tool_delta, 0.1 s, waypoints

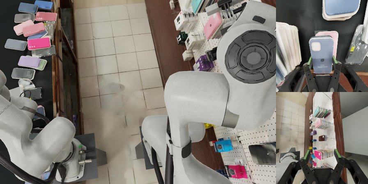R 314 461 314, 42 72 55, 80 -58 15, 91. L -625 1375 289, 0 100 0, -29 0 96, 75. Camera 1423, 7 94 32, 100 -8 0

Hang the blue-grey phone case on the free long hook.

R499500500501500500500 L486499439500500502460
